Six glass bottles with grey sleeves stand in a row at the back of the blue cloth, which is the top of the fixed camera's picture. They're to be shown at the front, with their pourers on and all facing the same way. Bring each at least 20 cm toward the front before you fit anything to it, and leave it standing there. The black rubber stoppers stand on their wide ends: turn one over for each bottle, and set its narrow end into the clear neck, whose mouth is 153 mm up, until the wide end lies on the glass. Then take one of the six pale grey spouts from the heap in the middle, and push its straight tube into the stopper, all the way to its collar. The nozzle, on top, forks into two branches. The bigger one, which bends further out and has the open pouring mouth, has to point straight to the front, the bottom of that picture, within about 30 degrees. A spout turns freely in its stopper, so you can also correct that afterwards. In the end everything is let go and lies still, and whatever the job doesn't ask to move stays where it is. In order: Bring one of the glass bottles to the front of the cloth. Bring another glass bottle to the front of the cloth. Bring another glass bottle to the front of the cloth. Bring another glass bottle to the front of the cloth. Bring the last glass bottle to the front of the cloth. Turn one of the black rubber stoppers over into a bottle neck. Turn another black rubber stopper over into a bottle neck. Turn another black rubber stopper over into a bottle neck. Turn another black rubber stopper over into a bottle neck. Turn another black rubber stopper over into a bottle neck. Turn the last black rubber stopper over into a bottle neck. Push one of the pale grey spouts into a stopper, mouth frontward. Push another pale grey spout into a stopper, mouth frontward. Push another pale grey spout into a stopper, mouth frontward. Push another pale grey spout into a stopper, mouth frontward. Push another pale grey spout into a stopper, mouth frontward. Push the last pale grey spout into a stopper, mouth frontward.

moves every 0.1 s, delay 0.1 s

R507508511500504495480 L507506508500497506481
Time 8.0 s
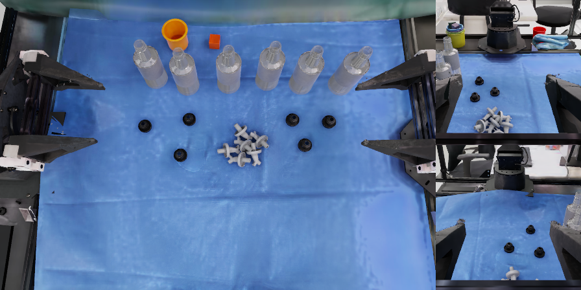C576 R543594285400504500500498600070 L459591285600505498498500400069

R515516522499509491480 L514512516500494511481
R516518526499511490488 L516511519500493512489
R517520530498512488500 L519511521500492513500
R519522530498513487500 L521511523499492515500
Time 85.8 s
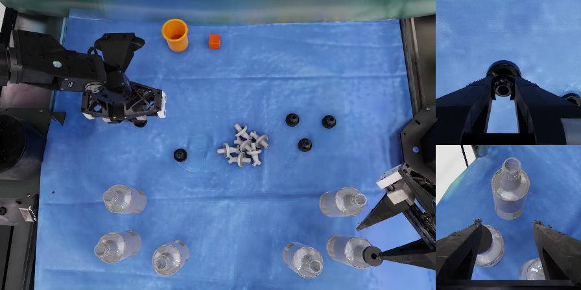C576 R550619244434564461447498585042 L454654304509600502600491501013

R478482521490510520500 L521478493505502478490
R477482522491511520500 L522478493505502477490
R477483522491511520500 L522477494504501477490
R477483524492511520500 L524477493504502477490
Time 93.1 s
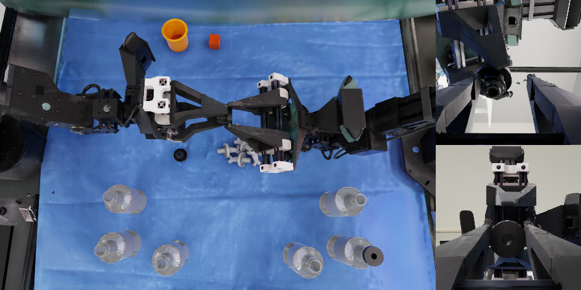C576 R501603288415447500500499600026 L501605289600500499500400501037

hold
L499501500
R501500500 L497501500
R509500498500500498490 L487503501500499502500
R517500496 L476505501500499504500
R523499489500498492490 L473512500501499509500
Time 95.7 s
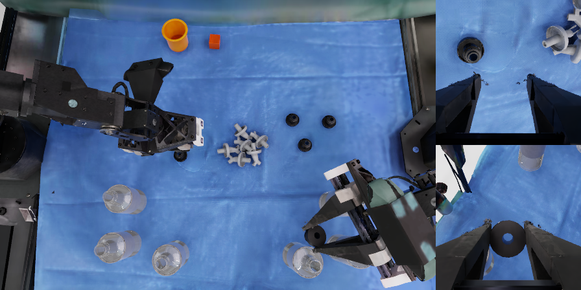C576 R530614242433567468456498590026 L477651287524597501597476501037

R510505476508492482490 L490517499499500521500
R507502481506493488490 L493511500500500514500
R505504485505494492490 L495507500500500510500
R503505487503495494490 L496504500500500507500
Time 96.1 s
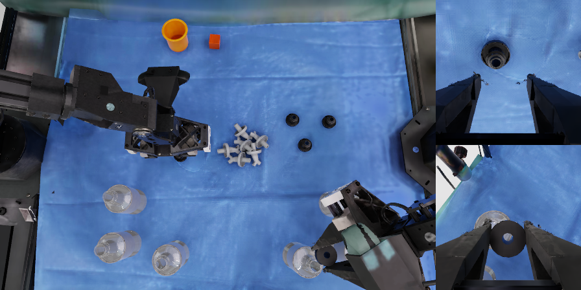C576 R533617237448580470450500587026 L475657287506600500600494501037

R503506488503496494490 L495503500500500506500
R502504488503496495490 L496502500500500505500
R501501490502497497490 L497500500500500503500
R500501492 L498499501
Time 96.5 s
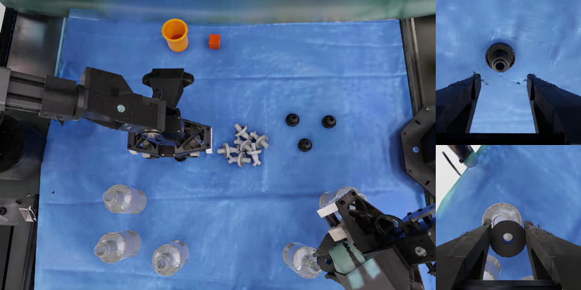C576 R534620234454584471447501585026 L474658287501600500600499501037

R499503494 L498499501
R499505494 L498498500
R499506495 L498498500
R501505495 L498498500
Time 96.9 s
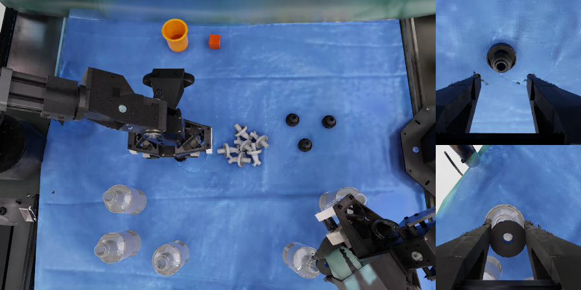C576 R533620233454584471447500585026 L474658287500600500600500501037

R502505496
R502503497
R502504497
R502503497
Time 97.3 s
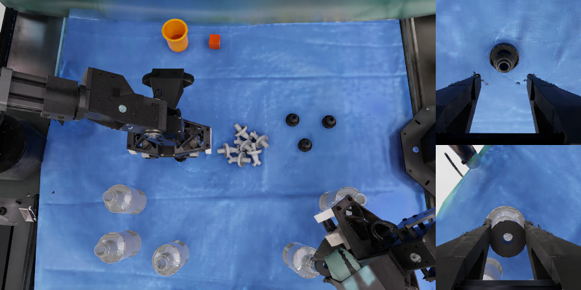C576 R533621233454584471447500585026 L473658287499600500600501501037

R502503497
R502503498
R501502499
hold
hold
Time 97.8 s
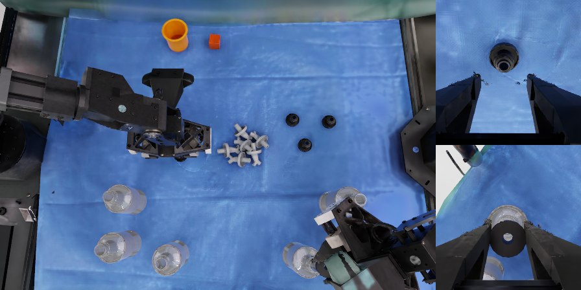C576 R533621233455584471447500584026 L474658287500600500600500501037

hold
R499502499 L500503500
R498504498 L500506500
R498506497 L500509500
R498507497 L498512500
R497506497 L496515500
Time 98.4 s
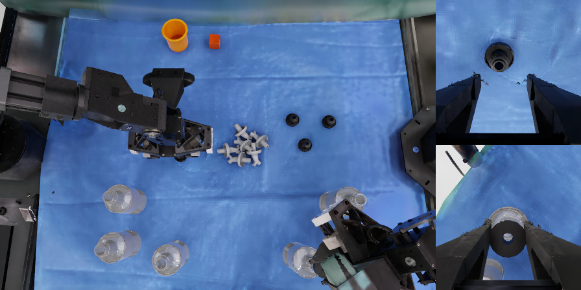C576 R533623232455584471446500584026 L475658287502600500600498501037

R497506498 L494516500500500503500
R498506499 L494515500500500503500
R500507500 L493514500500500503500
R500508500 L493513500500500503500
